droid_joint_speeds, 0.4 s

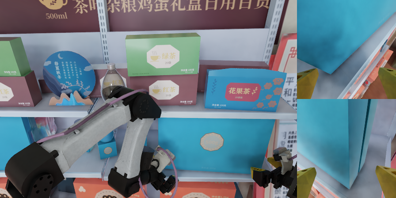R joints -43 180 69 75 -70 -34, 367 -376 -247, 84 51 -20, 52 -86 -1, 94. L joints -35 174 56 88 2 16, 347 -4 -257, 69 -54 -49, -69 -69 -21, 94. Camera -238 8 364, 88 6 -47, 5 -100 -3

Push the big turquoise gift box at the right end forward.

[0.11, 0.02, -0.10, 0.16, 0.09, 0.05, 0.00, 0.25, -0.03, -0.05, -0.05, 0.37, 0.22, 0.00]
